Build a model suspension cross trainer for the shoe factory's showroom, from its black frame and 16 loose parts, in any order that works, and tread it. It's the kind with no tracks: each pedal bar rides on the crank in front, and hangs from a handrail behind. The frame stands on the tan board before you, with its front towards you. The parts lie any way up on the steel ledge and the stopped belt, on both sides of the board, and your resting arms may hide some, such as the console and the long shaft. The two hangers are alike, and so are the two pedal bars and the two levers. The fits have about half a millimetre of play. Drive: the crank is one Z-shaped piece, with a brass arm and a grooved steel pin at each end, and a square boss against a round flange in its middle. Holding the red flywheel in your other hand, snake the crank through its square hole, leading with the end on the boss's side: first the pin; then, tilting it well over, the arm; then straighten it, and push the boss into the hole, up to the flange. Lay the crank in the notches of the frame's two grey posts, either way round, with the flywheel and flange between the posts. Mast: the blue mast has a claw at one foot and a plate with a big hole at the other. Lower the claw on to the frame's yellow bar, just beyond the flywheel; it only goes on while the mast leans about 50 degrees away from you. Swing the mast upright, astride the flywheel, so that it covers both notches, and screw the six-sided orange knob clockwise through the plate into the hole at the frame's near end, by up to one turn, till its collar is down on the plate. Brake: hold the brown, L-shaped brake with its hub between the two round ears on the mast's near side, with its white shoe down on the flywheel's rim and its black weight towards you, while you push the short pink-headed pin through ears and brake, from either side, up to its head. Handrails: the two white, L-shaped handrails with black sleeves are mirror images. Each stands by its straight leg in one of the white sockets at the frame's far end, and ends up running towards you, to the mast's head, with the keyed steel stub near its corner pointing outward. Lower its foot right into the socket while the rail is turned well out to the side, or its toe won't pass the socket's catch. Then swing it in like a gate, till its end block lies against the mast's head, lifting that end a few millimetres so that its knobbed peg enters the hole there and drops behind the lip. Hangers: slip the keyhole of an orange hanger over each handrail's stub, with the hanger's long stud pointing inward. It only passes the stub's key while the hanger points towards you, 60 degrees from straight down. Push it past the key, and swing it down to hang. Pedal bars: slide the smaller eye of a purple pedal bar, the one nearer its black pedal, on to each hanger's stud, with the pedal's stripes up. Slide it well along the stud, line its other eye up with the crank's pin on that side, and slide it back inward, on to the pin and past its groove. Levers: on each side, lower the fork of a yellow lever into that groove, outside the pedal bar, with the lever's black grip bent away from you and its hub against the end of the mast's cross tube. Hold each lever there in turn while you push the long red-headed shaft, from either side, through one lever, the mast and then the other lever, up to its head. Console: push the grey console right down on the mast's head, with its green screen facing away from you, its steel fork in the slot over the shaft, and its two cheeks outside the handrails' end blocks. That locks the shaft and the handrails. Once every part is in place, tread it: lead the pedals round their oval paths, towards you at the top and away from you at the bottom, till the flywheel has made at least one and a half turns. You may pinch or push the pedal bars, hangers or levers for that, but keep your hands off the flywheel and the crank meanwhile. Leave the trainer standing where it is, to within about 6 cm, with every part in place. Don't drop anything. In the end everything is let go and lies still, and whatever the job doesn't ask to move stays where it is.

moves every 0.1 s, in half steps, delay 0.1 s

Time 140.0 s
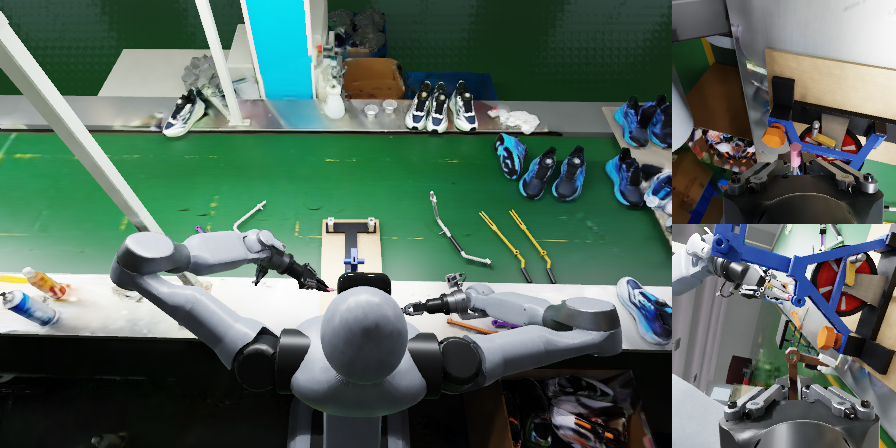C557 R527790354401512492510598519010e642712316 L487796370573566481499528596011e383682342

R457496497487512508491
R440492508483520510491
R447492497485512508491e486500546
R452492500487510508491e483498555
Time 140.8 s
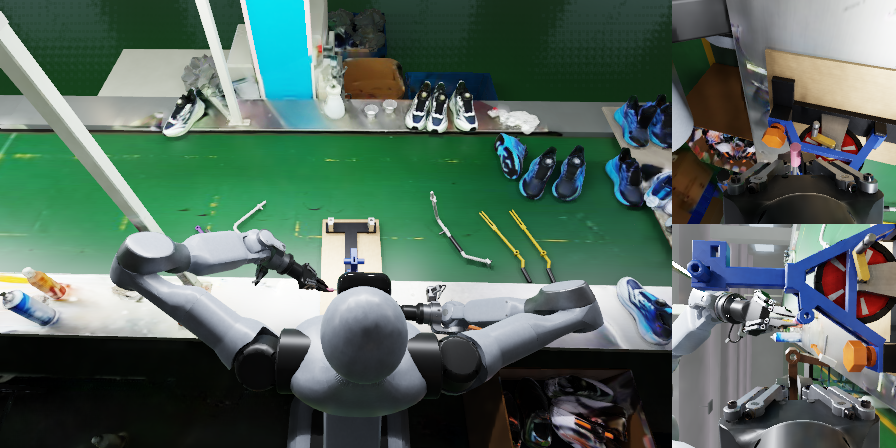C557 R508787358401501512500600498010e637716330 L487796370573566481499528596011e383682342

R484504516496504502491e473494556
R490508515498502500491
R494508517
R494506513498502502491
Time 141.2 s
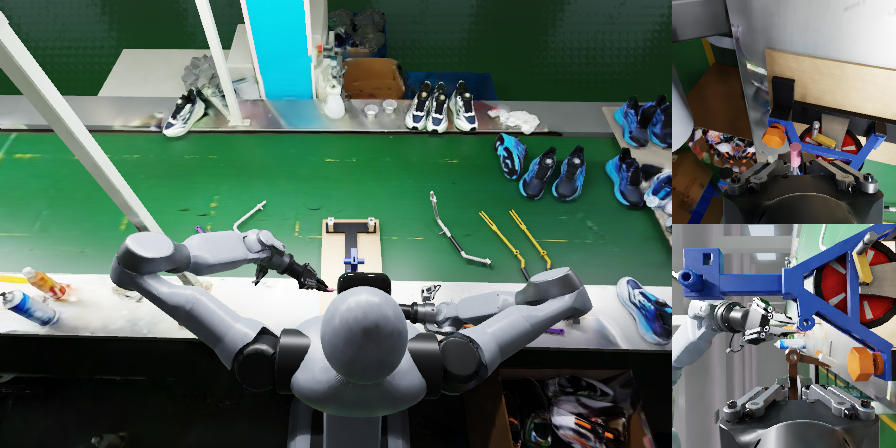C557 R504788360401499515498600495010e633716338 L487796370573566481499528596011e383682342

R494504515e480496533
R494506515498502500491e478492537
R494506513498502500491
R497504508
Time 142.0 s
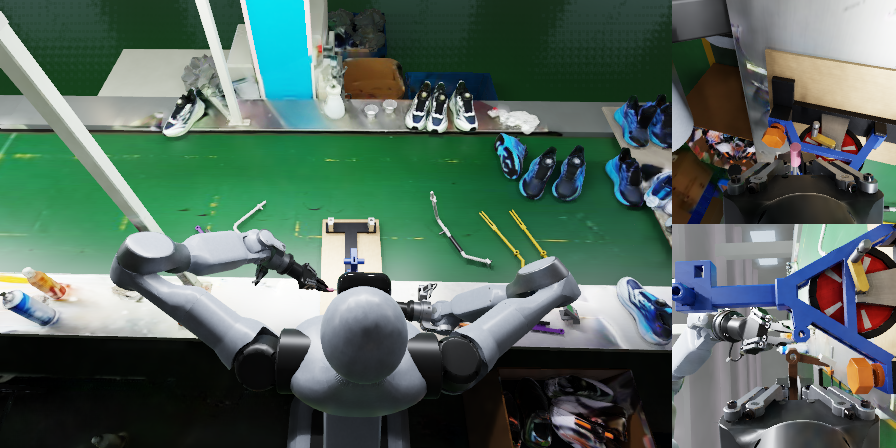C557 R502789364401498516496600493010e629716345 L487796370573566481499528596011e383682342

hold
hold
hold
hold
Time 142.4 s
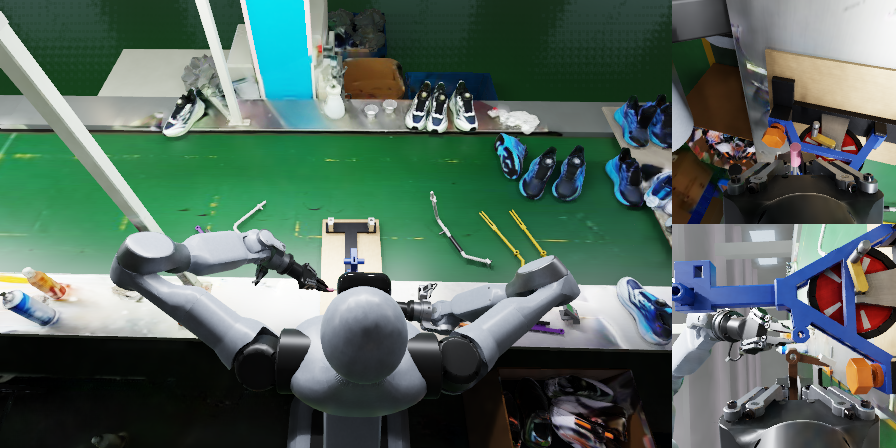C557 R502789364401498516497600493010e628716346 L487796370573566481499528596011e383682342

hold
R501502504
R501502508504498501491
R501502508
R499504504e485494522
R498504502e483492524
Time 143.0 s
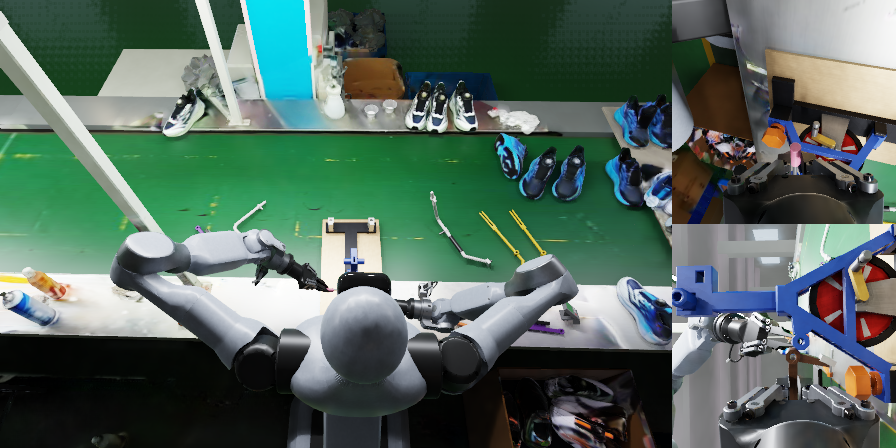C557 R503789365401497516496600495010e628716347 L487796370573566481499528596011e383682342

R500504502
R500502502
R498502502
R496502502
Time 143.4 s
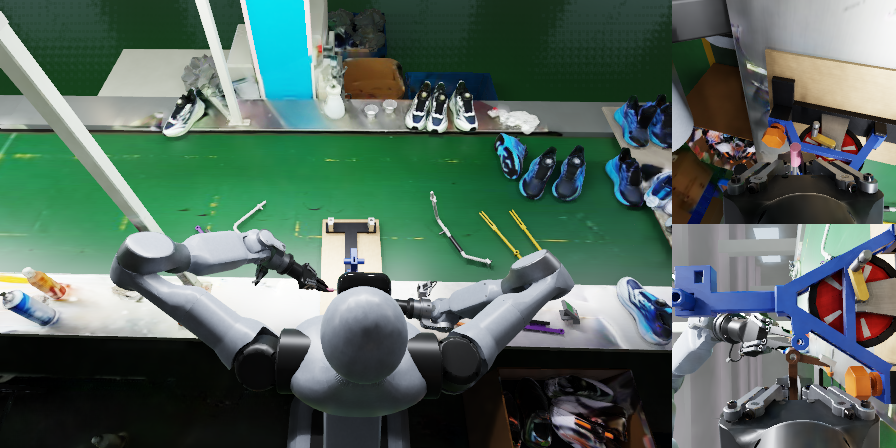C557 R502789366401496515496600495010e625715350 L487796370573566481499528596011e383682342

R498504502500496500491e483492522
R500504502498492500491e477490529
R502504502500488500491
R502502504500488502491
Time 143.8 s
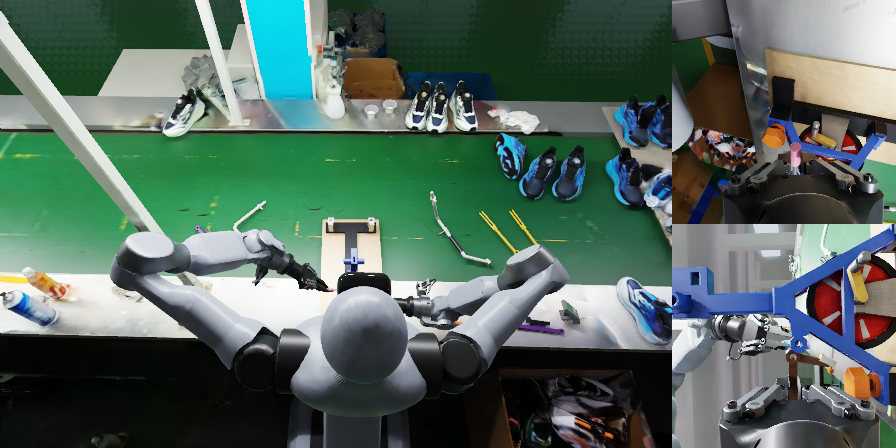C557 R502790366401496512495600494010e623714353 L487796370573566481499528596011e383682342

R502502504500488502491
R503504506502488500491
R503504508502490500491
R501502510
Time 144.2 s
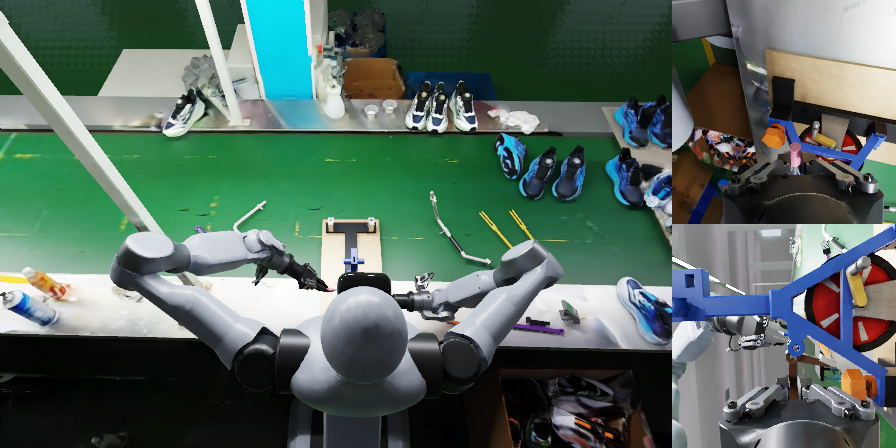C557 R503790367400495504495600494010e620713356 L487796370573566481499528596011e383682342

R499504510
R499504508
R499504508
R499502504
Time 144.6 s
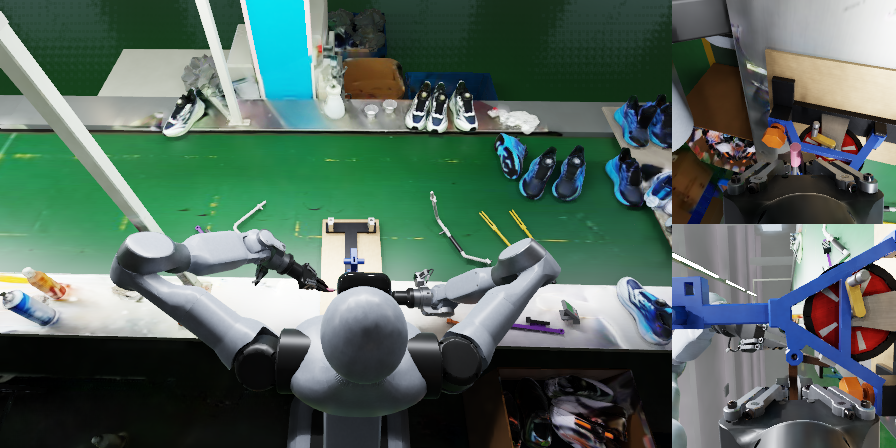C557 R503791369400495502495600495010e619714357 L487796370573566481499528596011e383682342

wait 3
L504500499
L506500501
L508500501
L510500501
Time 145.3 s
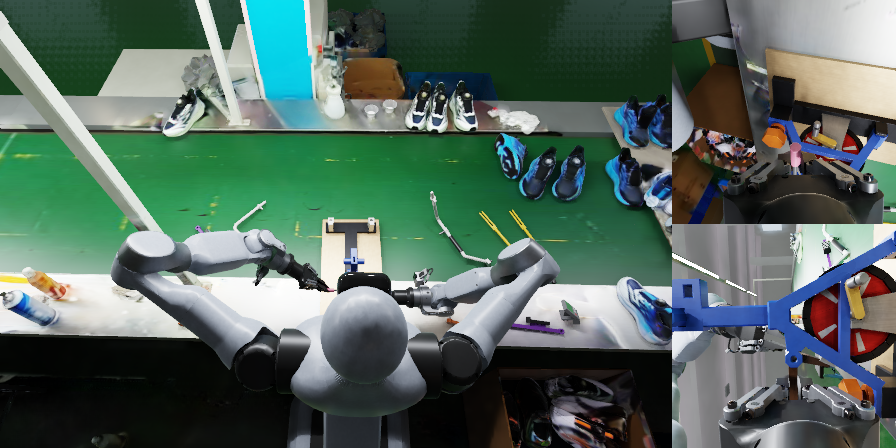C557 R503791369400495502495600494010e619714357 L487797370572566481499528596011e383682342

L510500501
L510500499
L510500499
L510500499
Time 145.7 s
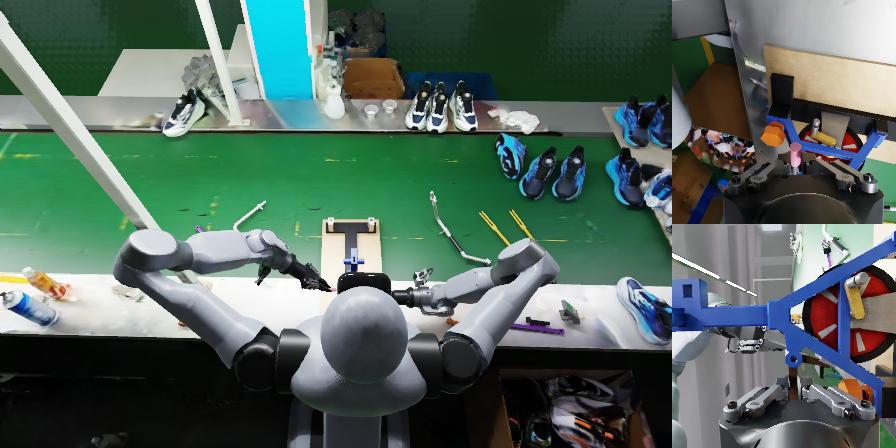C557 R503791369400495502495600494010e619714357 L489797370572566481499528596011e384682344

L510498499
L512496498
L512496498
L512494498
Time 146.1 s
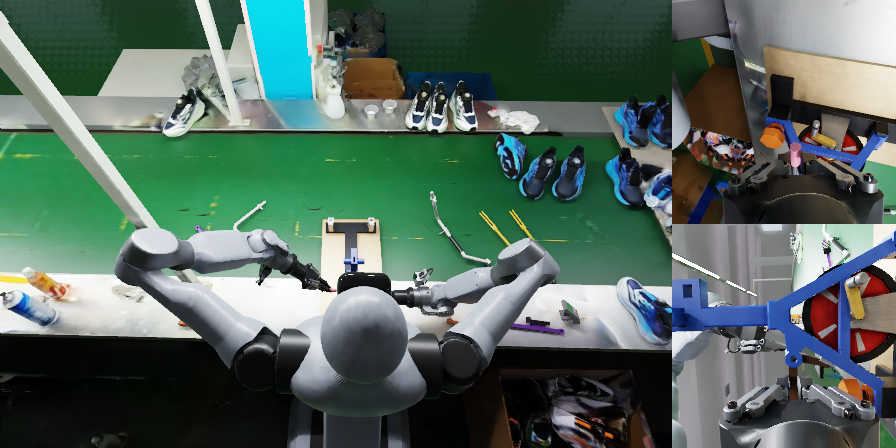C557 R503791369400495502495600494010e619714357 L489798370572567481499529596011e384682344

L512492498
L512492498
L512492498
L512492498
L512492498
L512492498
L512492498
L512492498
L512492498
L512492498
L512492498
L508490499
L502490500
L498488498
L496490501
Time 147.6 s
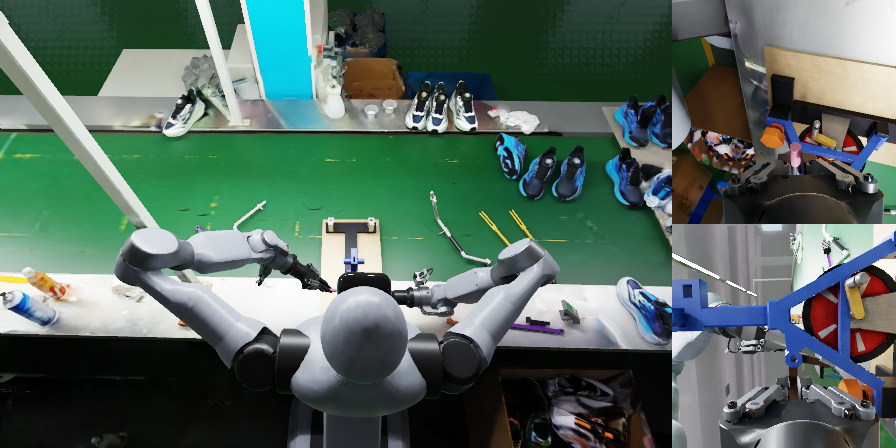C557 R503791369400495502495600494010e619714357 L489797370572567481499529596011e384682344

L496494501
hold
hold
hold
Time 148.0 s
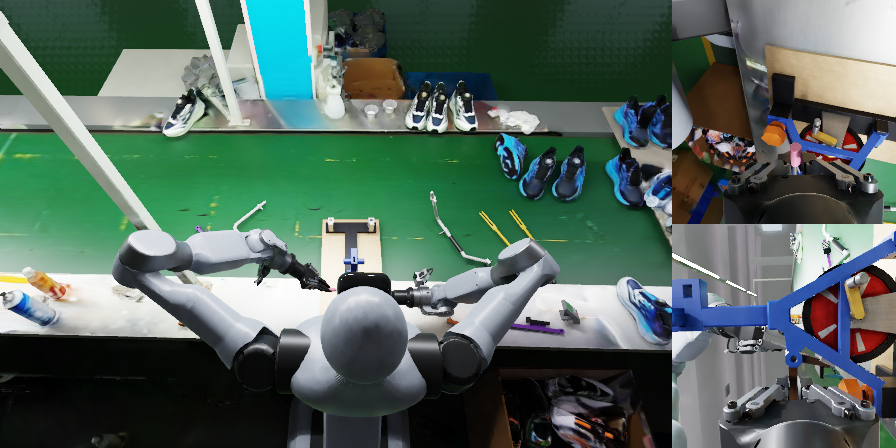C557 R503791369400495502495600494010e619714357 L489796370573566481499529596011e384682343

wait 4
L502502500
L506504499
L506504499
L508502497
L508500499
L508500499
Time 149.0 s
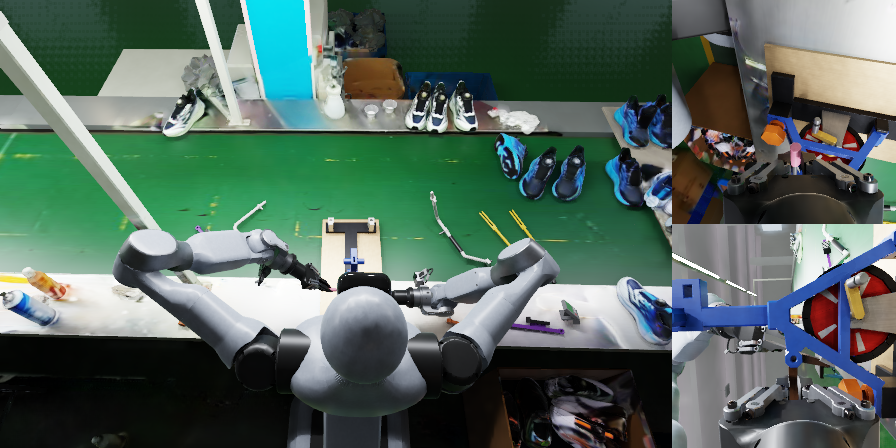C557 R503791369400495502495600494010e619714357 L489796370573566481499528596011e384682343

L508502501
L508502501
L504500501
hold
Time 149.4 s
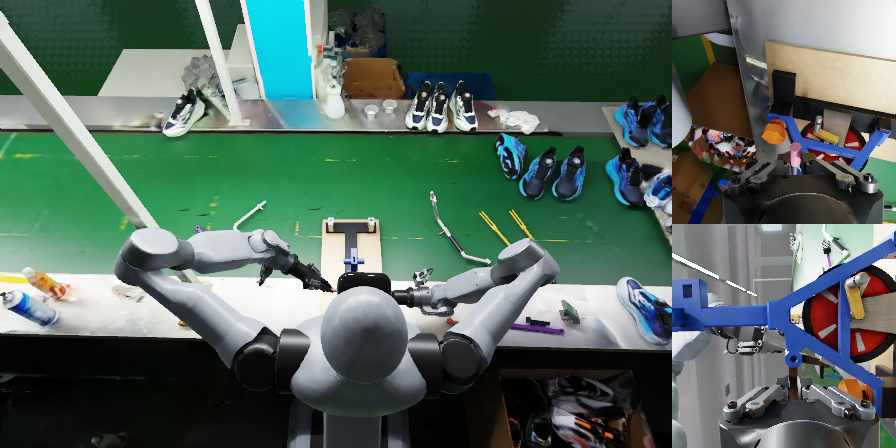C557 R503791369400495502495600494010e619714357 L490797369572566481499529596011e384682344

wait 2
L504500501
L508500501
L508500501
L508500503
L508500503
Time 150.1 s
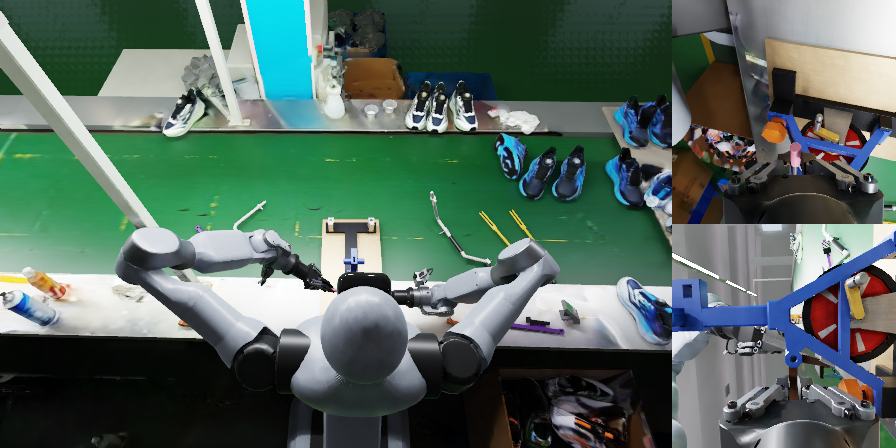C557 R503791369400495502495600494010e619714357 L492796369572566481499529596011e385681345

L508500503
L508500503
L512500502
L512500502
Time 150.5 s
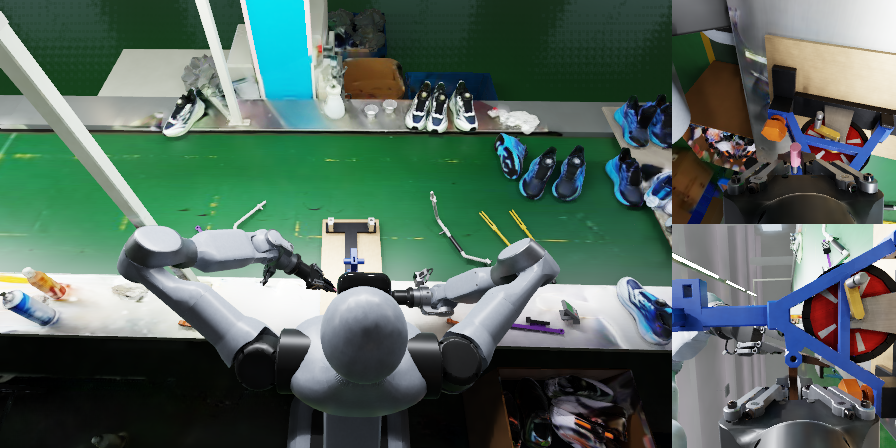C557 R503791369400495502495600494010e619714357 L493796369572566481499529596011e386681346

L512500502
L512500502
L512500502
L512500502
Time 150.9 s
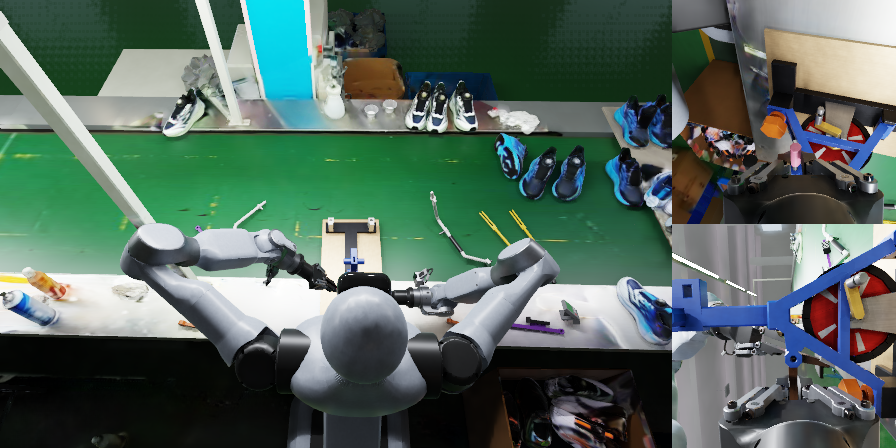C557 R503791369400495502495600494010e619714357 L495796369572566481499529596011e387681348

L512500502
L512500502
L514500502
L514500502
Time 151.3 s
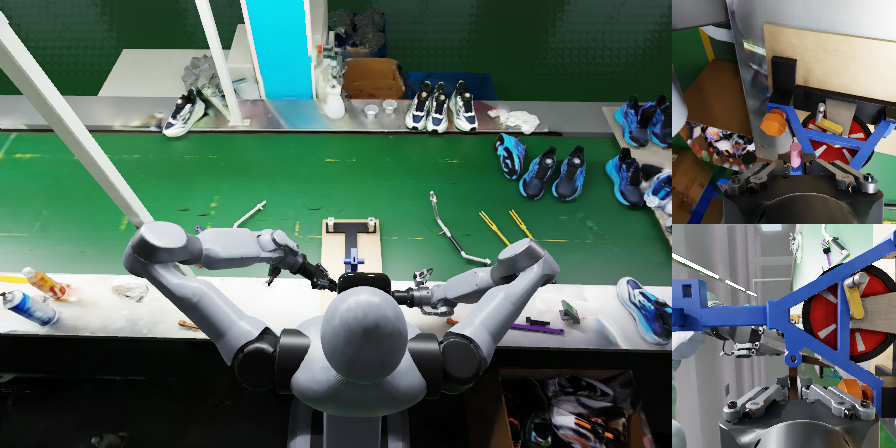C557 R503791369400495502495600494010e619714357 L497797369572566481499529596011e388681349

L516500502
L510500501
L506500501
hold
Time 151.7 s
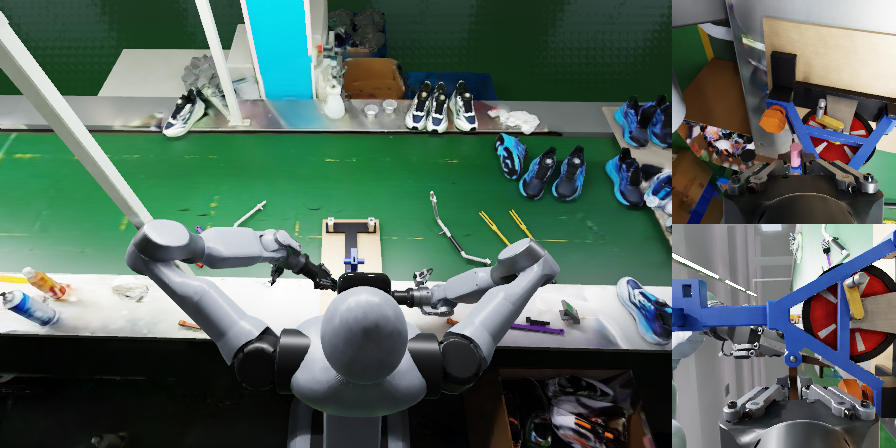C557 R503791369400495502495600494010e619714357 L499797370572566481499529596011e389681350

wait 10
R500500500500500500514
R500500500500500500513
R500500500500500500511
hold
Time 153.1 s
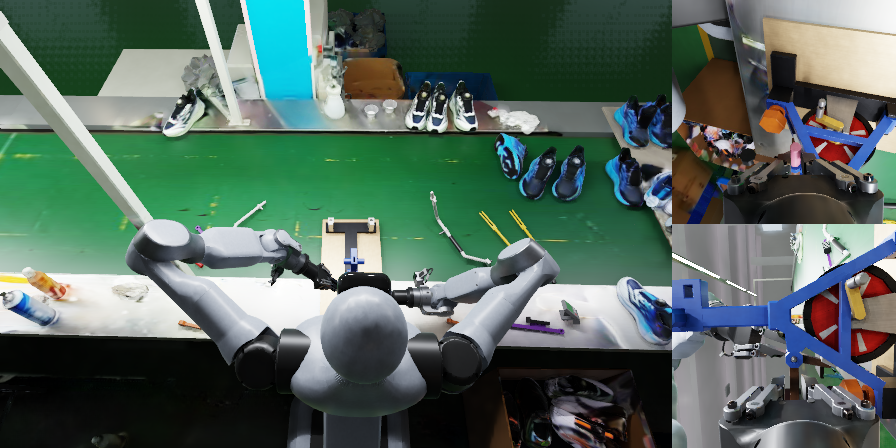C557 R503791369400495502495600494020e619714357 L499797370572566481499529596011e389681350

hold
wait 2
R514502498 L504500501
R524502499 L506498501
R520504501 L506498501
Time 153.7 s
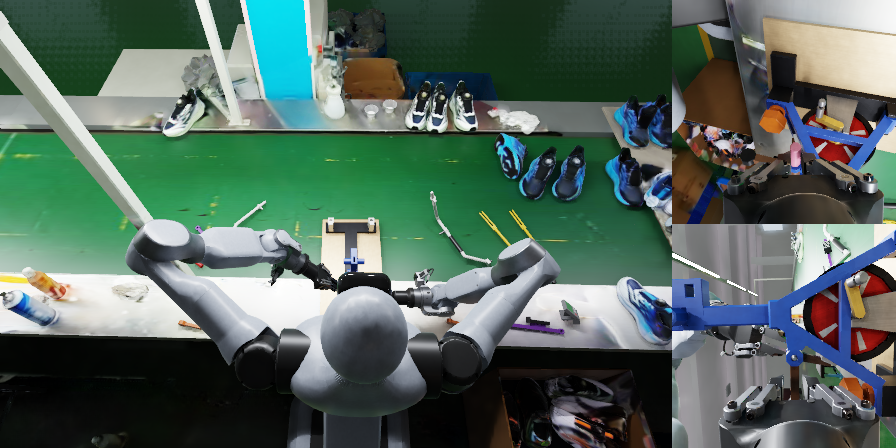C557 R504791369400495502495600494022e619714357 L499797370572566481499529596011e389681350

R516502502 L506498501
R518500500 L506498501
R520502501 L506500501
R518502502e518500482 L506500501
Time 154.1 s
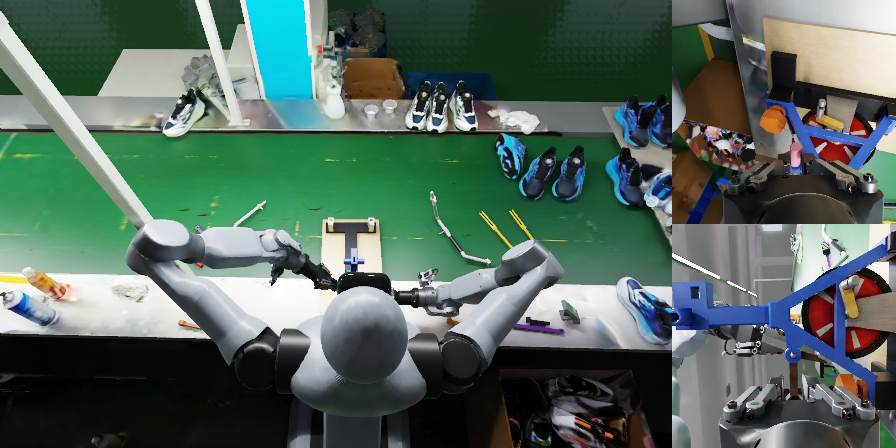C557 R507791369400495502495600494022e620713355 L499797370572566481499529596011e389681350

R518502500e518502480 L506498501
R516502502 L506498501
R514500500 L504498501
R510502501 L504498501
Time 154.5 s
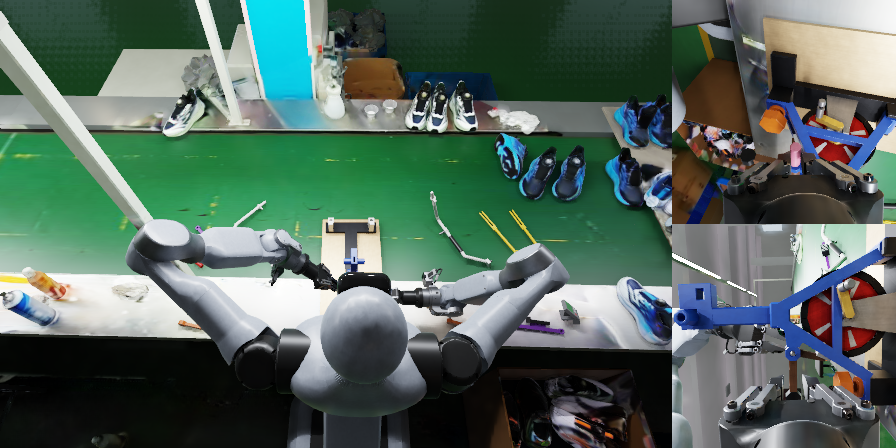C557 R510791369400495502495600494022e623713353 L499797370572566481499529596011e389681350

R506502499 L506498501
L506498501
L504498501
L504498501
L506498501
L506498501
L506498501
L504498501
L504498501
L506498501
L506498501
L504498501
L504498501500500498514
L506498501500500498514
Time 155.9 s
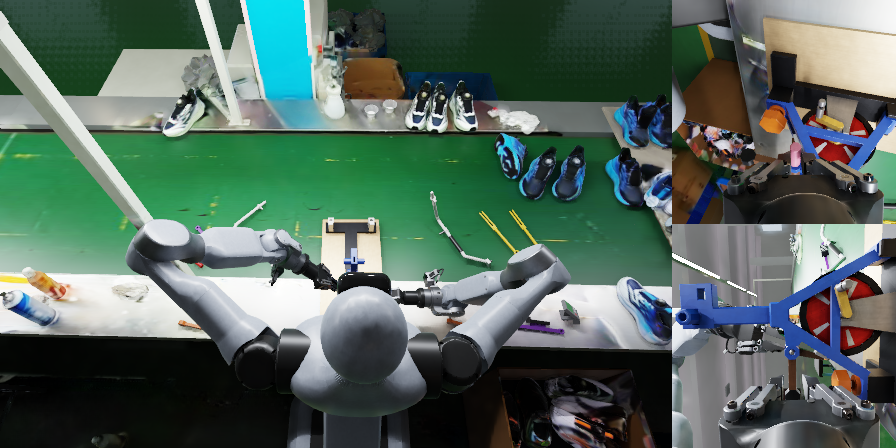C557 R511791369400495502495600494022e623713352 L499797370572566481499529596011e389681350

L504500501500500500511
hold
hold
hold
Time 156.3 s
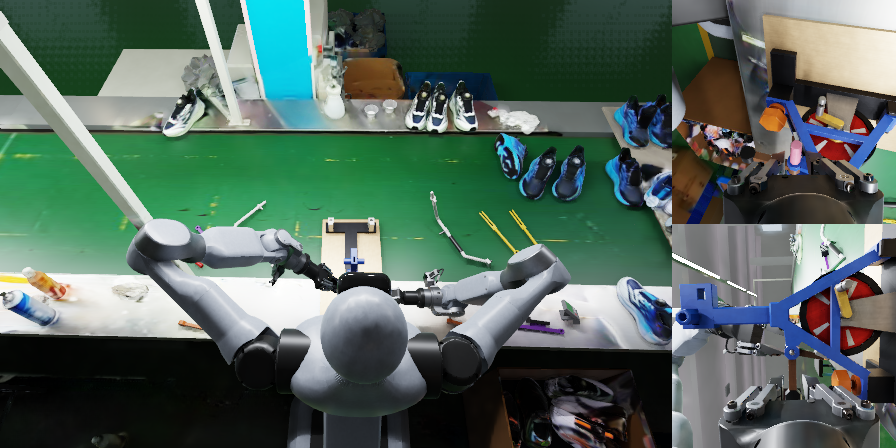C557 R511791369400495502495600494022e623713352 L500796370572566481499529596023e389681350

hold
L492492503
L484486504
L475476509
L469470510
L479480509
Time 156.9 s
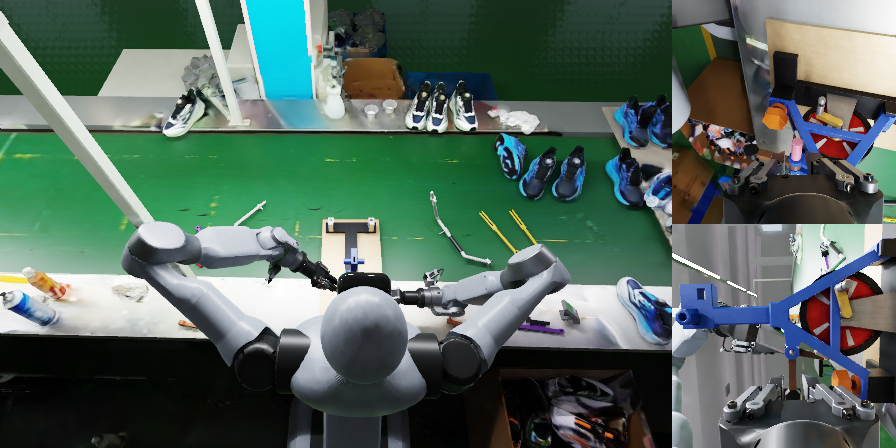C557 R511791369400495502495600494022e623713352 L496793370572566480499529596023e388680348

L493494505
hold
hold
hold
R523506519505500489516 L498484514498488498505
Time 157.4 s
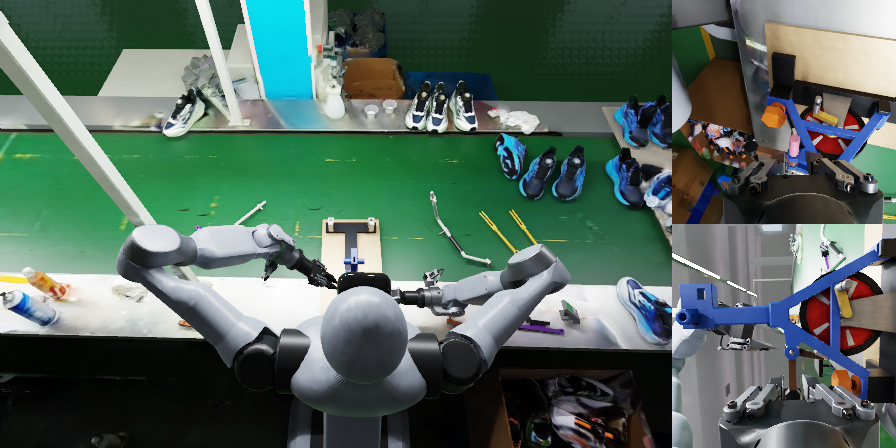C557 R511791369400495502495600494022e623712352 L495791371572566481499529596023e386679345

R547512536509500479516 L500468528493478495505
R552512542511502478511 L502464530493478495500
R552514542511502478500e522466469 L502466530494478497500
R556516541511500474500e520466467 L502462532493474495500
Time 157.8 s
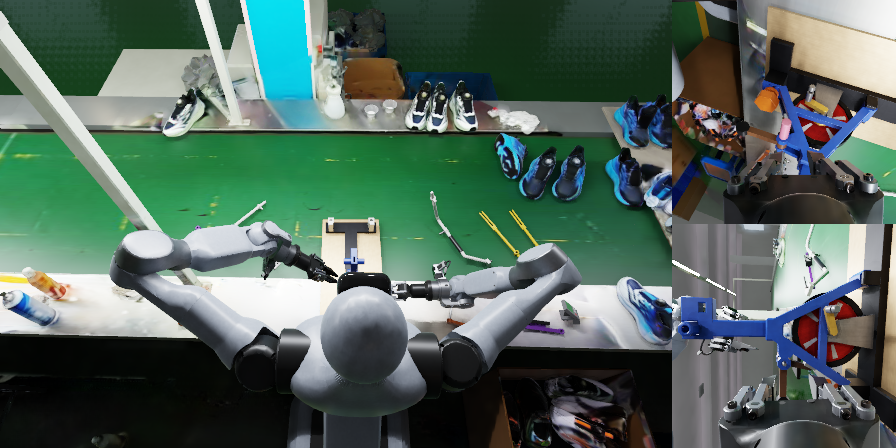C557 R520794375400508502508600500037e626706349 L495786376576564488486534593027e383679341

R552512544511502478500 L502466528493476495500
R550512544511502478500 L502466528493478495500
R556518541509500475500 L502462532491476495500
R552512542509500479500 L502464530494478497500
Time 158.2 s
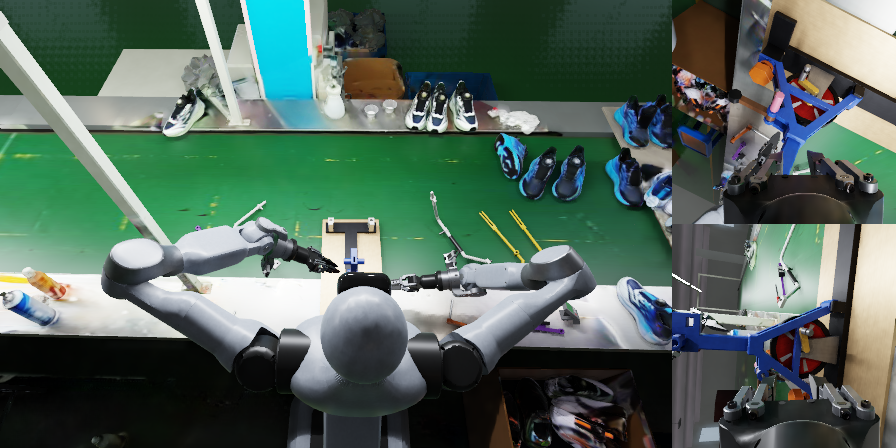C557 R530797382403524503525597507037e629699343 L496778383580561499471540587027e380680335

R552512544511502478500 L502464530496478497500
R558516543511502474500 L502462530493476495500
R552512542511500478500 L502464528493478495500
R552512542511500478500 L502464528493478495500
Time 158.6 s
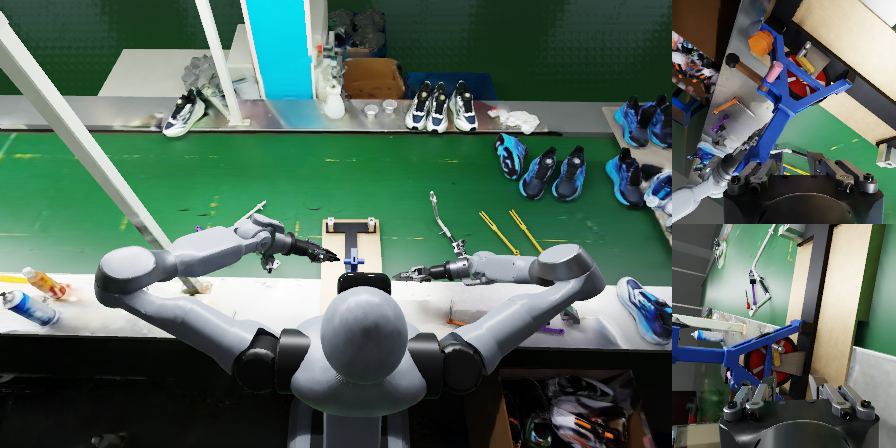C557 R541800391408540506540591514037e629693341 L496771390580559510457546578027e377680330

R558516543511500474500 L502462532493476495500
R552512542509500477500 L504464528493478495500
R552512542509500479500 L504464528493478495500
R556514541511500476500 L502462530494476497500
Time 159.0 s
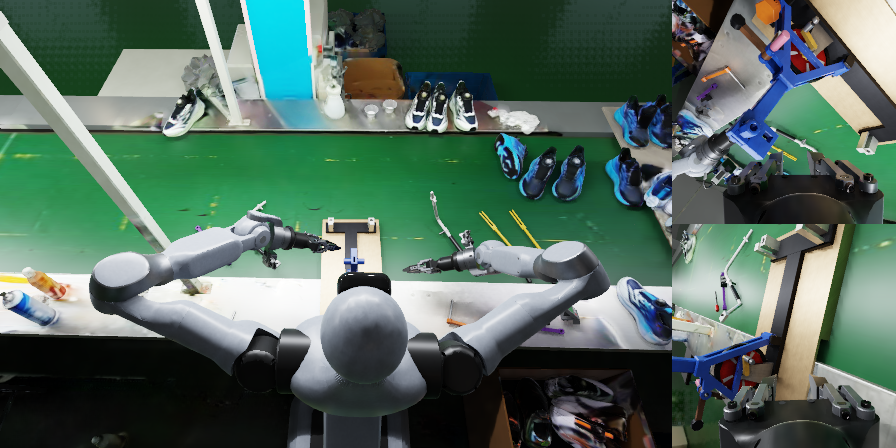C557 R551803398416553509554582520037e629689340 L497764397580557520446552567027e376680327

R553512540509502477500 L502464528494480497500
R552512542509502477500 L503462526493480495500
R556514543511500476500 L502462532493476495500
R551512540511500478500 L504464528496478497500
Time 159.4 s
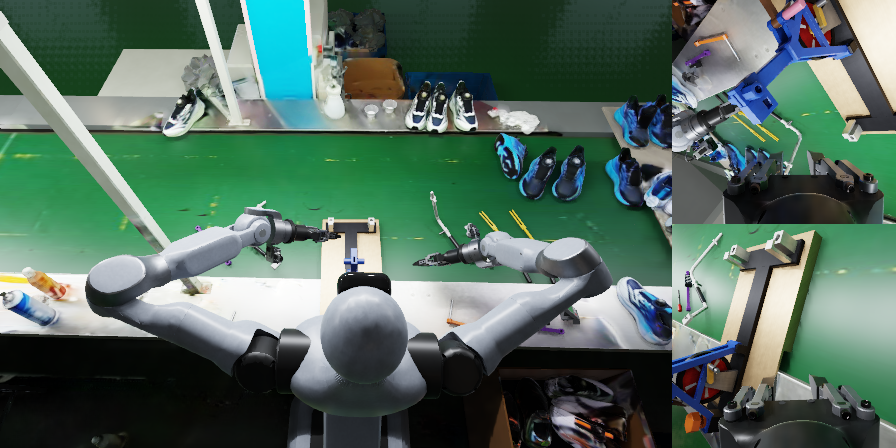C557 R561806405425564513566572524037e628685340 L497758403578556529439557555027e376679325

R554512542511500476500 L504466528494478497500
R556514543511500474500 L504462530494478497500
R552510542509500479500 L502464528496480497500
R551510540509500479500 L502464528494478497500
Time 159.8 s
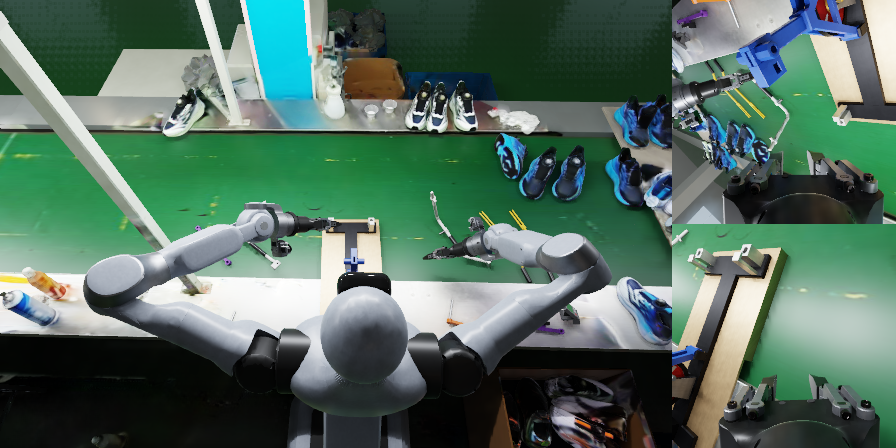C557 R573810414438576519578556529037e626682341 L498749411573555541431562538027e377676324

R558514545511500476500 L502462530492476497500
R552510542509500479500 L504462528496480497500
R553512540509500477500 L502464528496478497500
R556516541511500474500 L500464532492476497500
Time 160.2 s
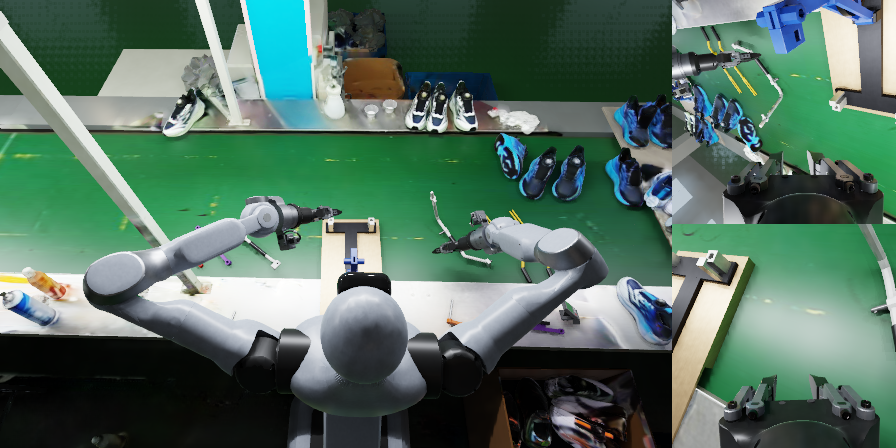C557 R584812423451584524585541533037e623681343 L498742418567556549428566522027e379671325

R551512540509500479500 L504464528494480497500
R551514538509500479500 L500462532496478497500
R555516539509500477500 L500464532494476497500
R549514534507500479500 L502464530496480497500
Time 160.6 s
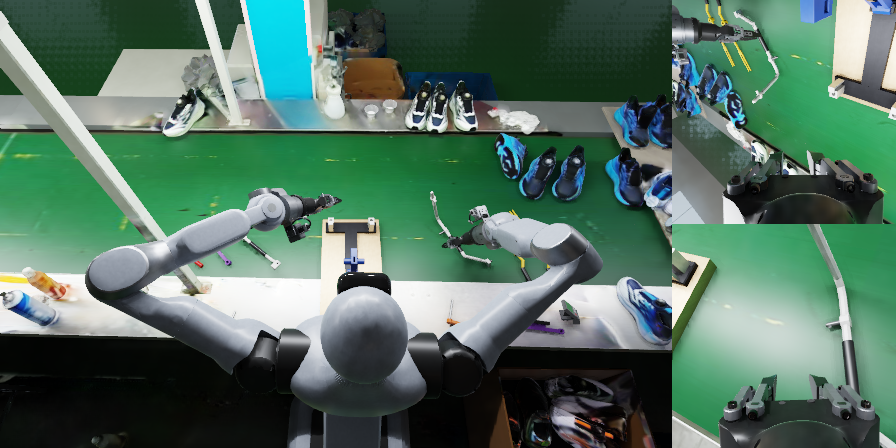C557 R595815431465588531591523535037e621680346 L498736424559558557428569505027e383666326

R529508521506500487500e502508502 L502476518498488498500
R522508515505500489500e504510499 L501490508
R522508517505500491500 L500496502
R521506520505500491500
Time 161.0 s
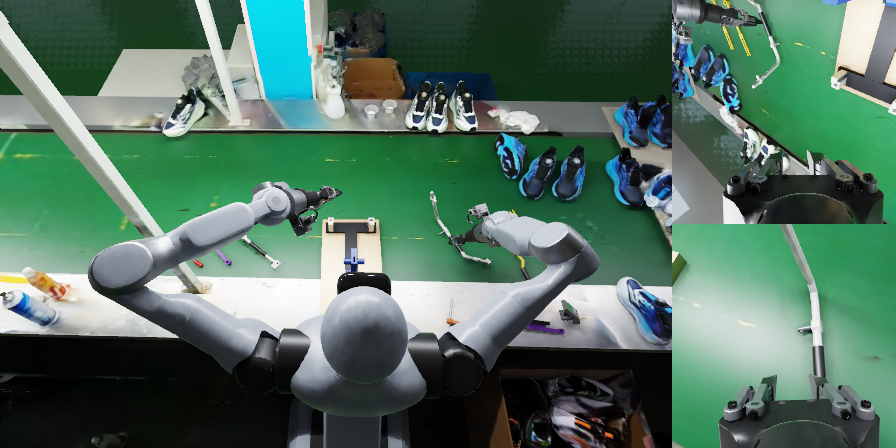C557 R602817435474590535593513536037e620681347 L498732428555558560428570499027e385663327

R520504518503500492500
R514504514503500492500
R512504513503500494500
R509506509501500496500
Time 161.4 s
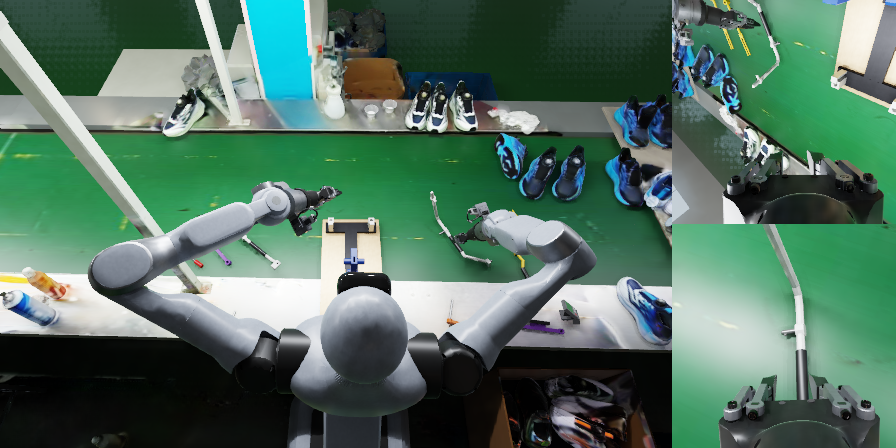C557 R606818438480591537593506536037e620682349 L498732428555558560428570499027e385663327

R511504511501500496500
R512502513503500494500
R507502511503500496500
R501504504
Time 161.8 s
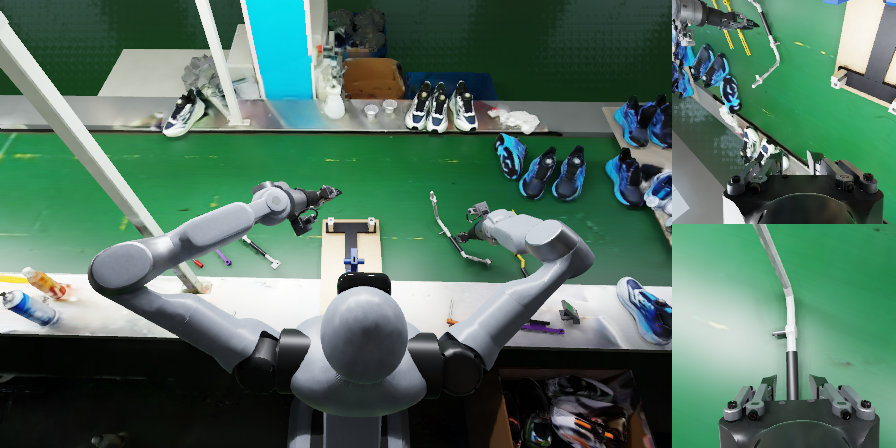C557 R609819440483591538593503536037e619682349 L498732428555558560428570499027e385663327

hold
hold
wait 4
R496526513
R491554525
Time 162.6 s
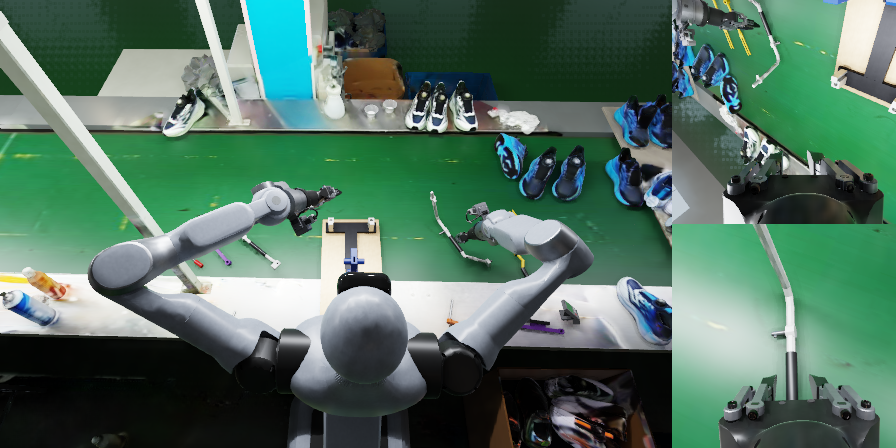C557 R609820441483591539593502536037e619683351 L498732428555558560428570499027e385663327

R492550519
R496540517
R495540521
R492534513
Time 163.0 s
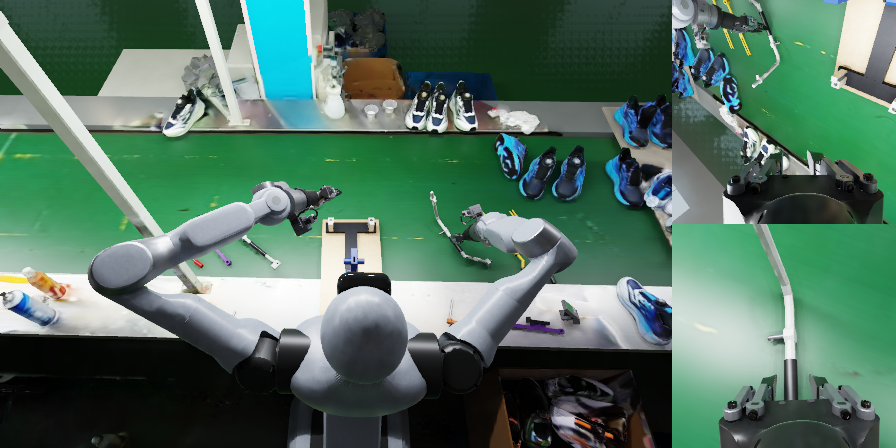C557 R607829445483591539593502536037e616690356 L498732428555558560428570499027e385663327

R497522506
R499510506
R496506502
R496502502
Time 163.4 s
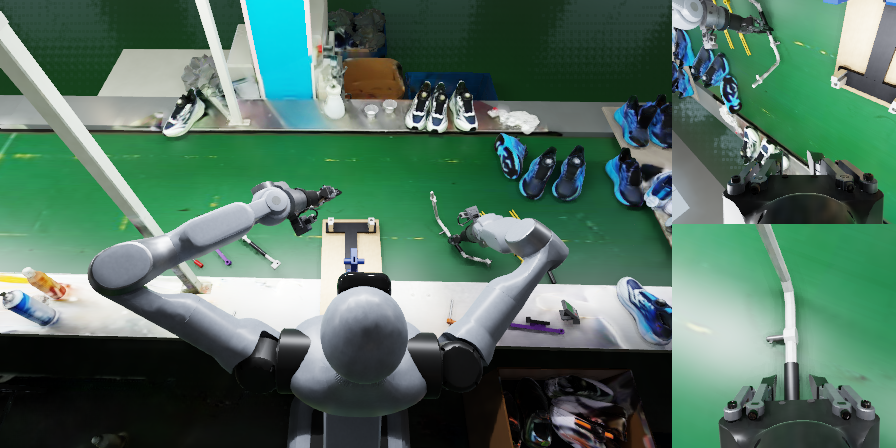C557 R607834447483591539593502536037e614694359 L498732428555558560428570499028e385663327

hold
R498500500500500500463
R496500501500500500463
R498500500500500500475
